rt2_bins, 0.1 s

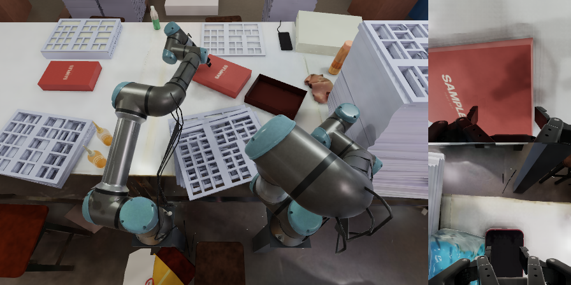R 306 -432 65, -1 0 -100, -6 100 0, 46. L 922 90 54, 16 -51 -85, 60 73 -33, 87. Camera -171 19 984, 51 1 -86, 1 -100 -1

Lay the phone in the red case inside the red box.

0 124 128 126 128 128 128 162 128 128 128 128 128 128 0
